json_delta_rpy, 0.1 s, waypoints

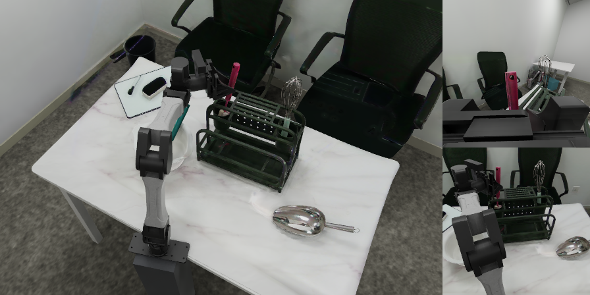R 512 -135 286, 46 -89 -4, -88 -46 7, 50. Camera -473 -314 1302, 58 12 -81, 21 -98 0

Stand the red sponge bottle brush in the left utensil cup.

{"arm": {"position": {"x": 2.3, "y": 0.7, "z": -0.4}, "rotation": {"roll": 0.3, "pitch": -0.2, "yaw": 0.4}, "grip": 0.65}}
